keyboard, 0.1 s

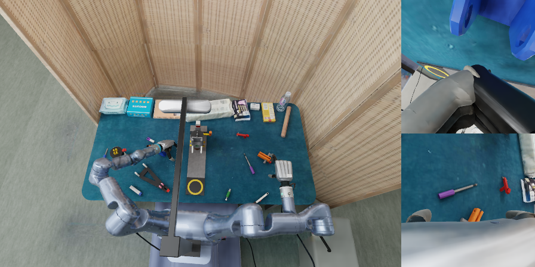R 376 1128 390, -38 80 47, 4 -49 87, 96, tips -13 75 142, -19 157 146, -29 85 92, -45 83 82, -60 78 70. L -153 1271 502, 58 67 -47, 33 34 88, 59, tips -1 84 127, 15 133 146, 19 65 66, 34 65 59, 50 71 53. Camera 1322, 0 89 46, 100 0 0

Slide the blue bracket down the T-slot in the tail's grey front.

L> a11 r1 w5 i3 e1 j1 x4
